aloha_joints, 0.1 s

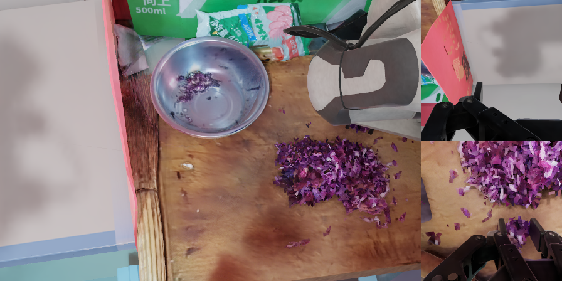R joints -1 27 -1 -123 -1 150 19, 571 -272 37, 1 0 -100, 38 92 0, 33. L joints 1 -63 8 -160 2 125 5, 349 293 403, 46 -2 -89, 2 100 -2, 87. Camera 71 18 969, 47 -5 -88, -10 -99 0
[0.019, -1.094, 0.135, -2.791, 0.036, 2.185, 0.094, 1.00, -0.022, 0.468, -0.019, -2.145, -0.010, 2.622, 0.340, 0.37]

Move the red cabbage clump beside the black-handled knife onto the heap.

[0.019, -1.094, 0.135, -2.791, 0.036, 2.185, 0.094, 1.00, -0.017, 0.368, -0.022, -2.244, -0.014, 2.607, 0.346, 0.36]
